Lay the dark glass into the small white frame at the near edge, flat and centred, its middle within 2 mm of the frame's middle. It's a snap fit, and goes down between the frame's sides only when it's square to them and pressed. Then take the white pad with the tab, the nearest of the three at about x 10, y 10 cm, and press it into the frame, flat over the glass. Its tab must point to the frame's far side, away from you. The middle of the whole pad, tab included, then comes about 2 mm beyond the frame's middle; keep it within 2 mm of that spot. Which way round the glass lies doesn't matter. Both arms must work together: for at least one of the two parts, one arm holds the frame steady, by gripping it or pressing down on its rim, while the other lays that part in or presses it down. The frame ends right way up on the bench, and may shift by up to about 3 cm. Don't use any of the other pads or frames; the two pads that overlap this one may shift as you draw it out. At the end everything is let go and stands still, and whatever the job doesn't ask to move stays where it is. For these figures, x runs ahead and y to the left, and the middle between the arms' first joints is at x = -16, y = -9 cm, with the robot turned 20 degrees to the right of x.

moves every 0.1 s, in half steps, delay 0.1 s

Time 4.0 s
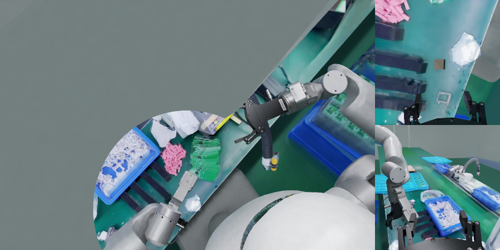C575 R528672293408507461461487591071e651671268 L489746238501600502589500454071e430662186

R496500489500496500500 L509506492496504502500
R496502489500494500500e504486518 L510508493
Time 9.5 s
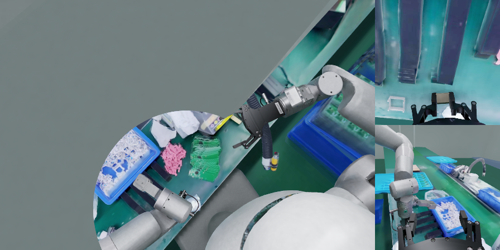C575 R526672290410507458457486589071e652668271 L493756247501600500550500586020e433668200

L494488495500532500500
L493496492499536502500
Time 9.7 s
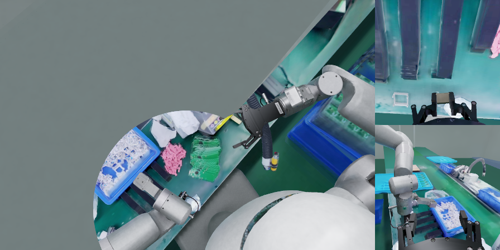C575 R526672290410507458457486589071e652668271 L493754246501600500558500582020e432666200

L493498492502536501500
L493500492502536501500
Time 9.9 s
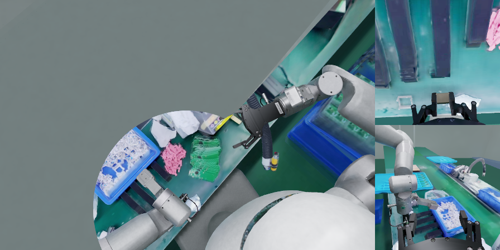C575 R526672290410507458457486589071e652668271 L493753245501600500568500573020e431665200

L493500490499536502500
L492498491500536500500
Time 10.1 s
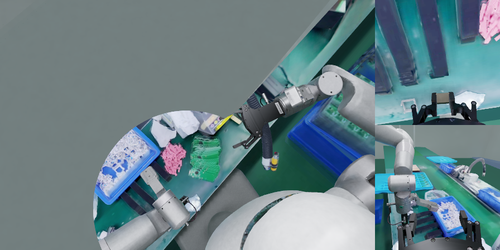C575 R526672290410507458457486589071e652668271 L492754244500600500578500563020e431663200

L492500491500536500500
L490500490499536502500
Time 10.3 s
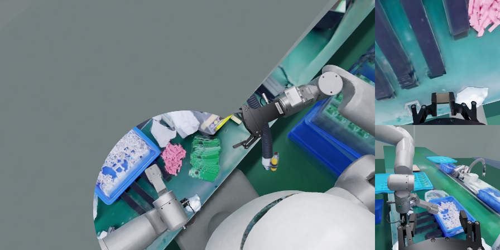C575 R526672290410507458457486589071e652668271 L492753243501600500586500551020e430662200

L492500491500536500500
L492500491502536501500
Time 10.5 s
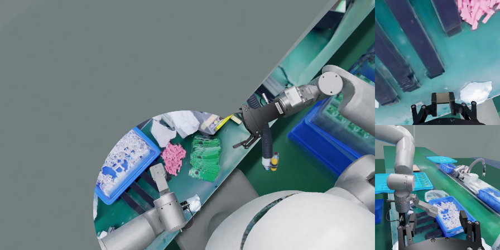C575 R526672290410507458457486589071e652668271 L491754242501600499592500539020e429660200

L491500488500536503500e493474512
L493500490500536500500e492472514
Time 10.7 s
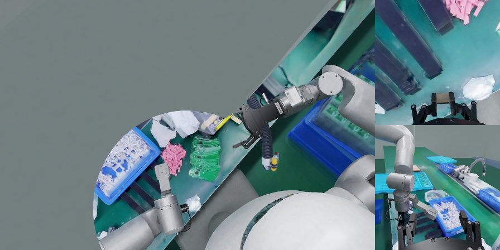C575 R526672290410507458457486589071e652668271 L491754241500600500597500526020e429659200

L490498493500536500500
L492498491499536502500
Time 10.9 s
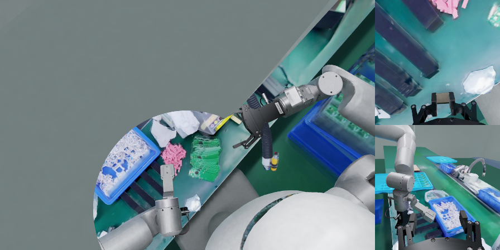C575 R526672290410507458457486589071e652668271 L490754240501600500599499512020e428656201

L492500491499536502500
L493500490500536500500
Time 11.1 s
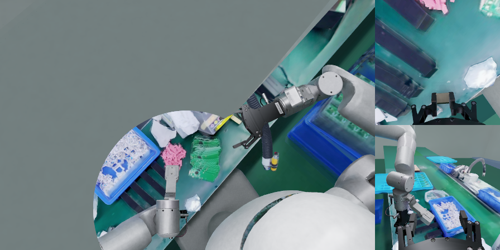C575 R526672290410507458457486589071e652668271 L490754239500600499600500498020e428654202

L493500490500536500500
L493500490500536500500
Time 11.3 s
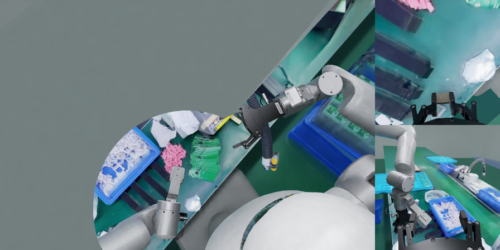C575 R526672290410507458457486589071e652668271 L489754238500600499599499484020e427653202

L492500491502536501500
L493500490499536502500
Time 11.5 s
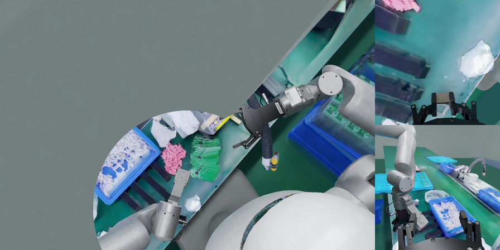C575 R526672290410507458457486589071e652668271 L489754237500600500596500470020e427652202

L494500488499536502500
L493498492500536500500
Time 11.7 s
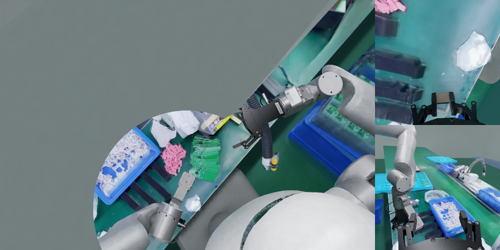C575 R526672290410507458457486589071e652668271 L488754236500600499591500458020e427651202

L494498491500534500500
L492500491502532501500
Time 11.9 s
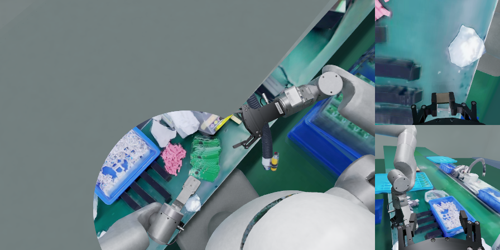C575 R526672290410507458457486589071e652668271 L488754235500600500584500445020e427650202

L492502487499532502500
L491502483499518502500e498480506
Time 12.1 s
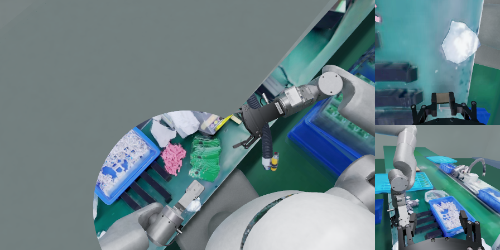C575 R526672290410507458457486589071e652668271 L488754234500600500576500435020e427648203

L491502486
L492502487
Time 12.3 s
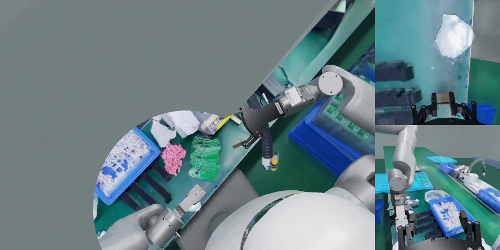C575 R526672290410507458457486589071e652668271 L487755232500600500573500432020e426647203

L494502488
L494502488
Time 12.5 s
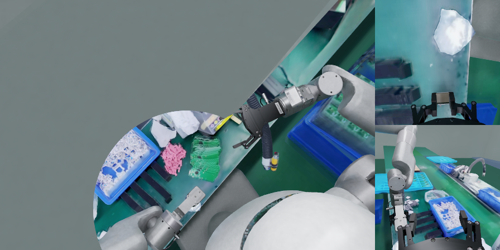C575 R526672290410507458457486589071e652668271 L486755231499600500573500431020e426646202

L492502487
L496502492
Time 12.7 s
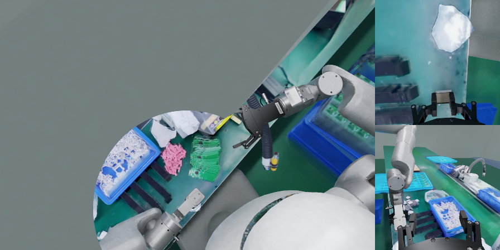C575 R526672290410507458457486589071e652668271 L486755230499600500573500431020e426646201

hold
hold
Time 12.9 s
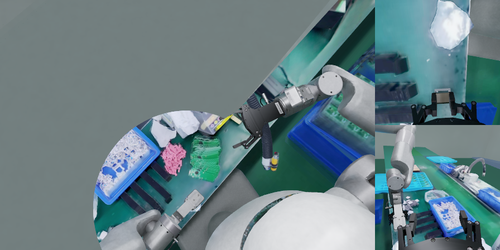C575 R526672290410507458457486589071e652668271 L485755229499600500573500432020e426646200

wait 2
R491520478502494494500 L497500500
R484542458506488489500 L497502500
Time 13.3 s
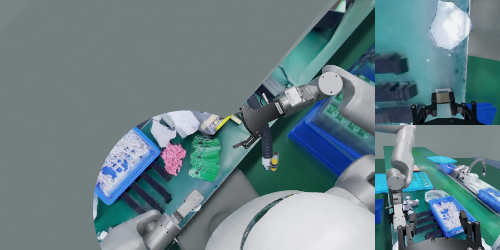C575 R526673289410508457456486589071e651668272 L485755229499600500573500432020e426646200

R480548450507486488500 L498502499
R487528468504490491500 L498502499
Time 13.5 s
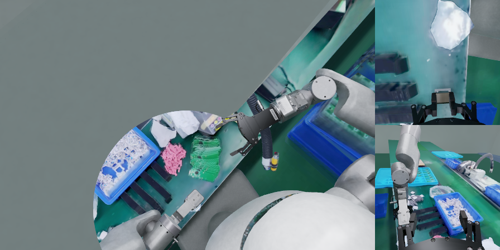C575 R524678284412513453452487587071e651667274 L485755229499600500573500432020e426646200

R489528469504490491500 L498504499
R484544458507488488500 L498504499e501508488
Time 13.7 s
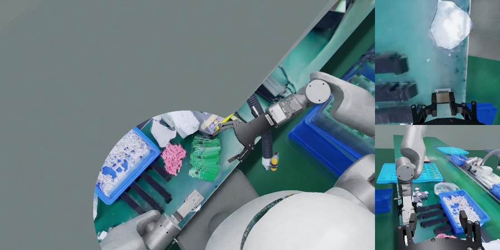C575 R523682281415517451448487585071e650667277 L485756229499600500573500432020e426646200

R482548451507486488500 L498504499e501510488
R487528470505490494500
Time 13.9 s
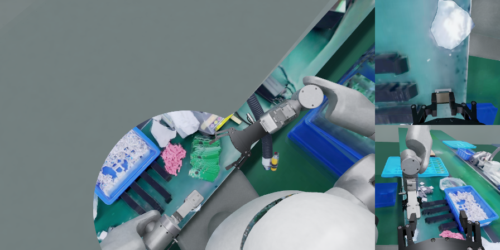C575 R521687276418522447444488582071e649667279 L485756229499600500573500432020e426647199

R488528473505494494500
R485546464506492489500
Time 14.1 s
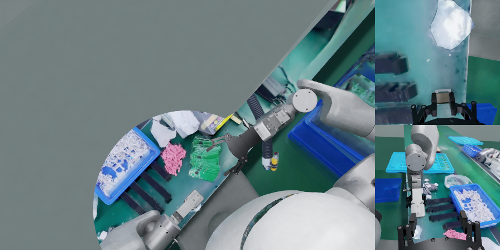C575 R520690273421526445441487580071e648669281 L485756229500600500573500432020e426647199

R483552457506490489500
R487530475505494494500
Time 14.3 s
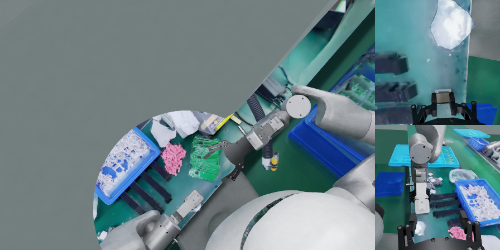C575 R519696268424531443438488577071e646671282 L485756229500600500573500432020e426647199

R490532477505496494500 L500500500500498500514
R491552473509498492500 L500500500500498500506
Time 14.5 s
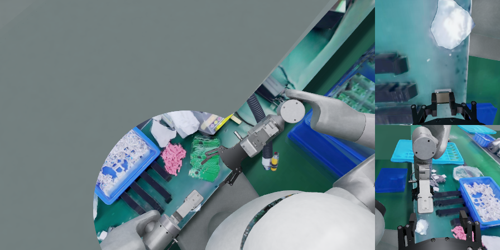C575 R518700266426534442436488576071e644673282 L485756229500600500573500432021e426647199

R488558466509498492500
R492536474505498494500
